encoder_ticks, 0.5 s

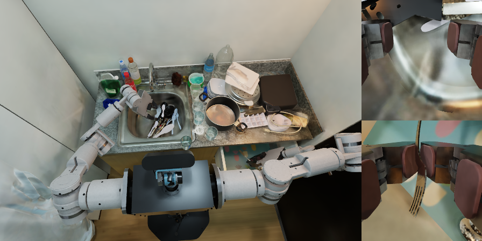R joints -24 10 -45 -75 165 42 -100, 240 -566 112, 9 51 -85, 60 -71 -37, 18. L joints -138 -87 144 -77 -39 87 60, 653 141 253, 19 -24 -95, -88 39 -28, 80. Camera -114 -25 1571, 46 -3 -89, -7 -100 0
1774,2157,1542,1195,3922,2531,908,18,477,1053,3688,1174,1602,3037,2728,80

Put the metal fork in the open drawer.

1395,2214,1883,1294,3932,2537,887,18,475,1053,3687,1174,1604,3036,2726,81
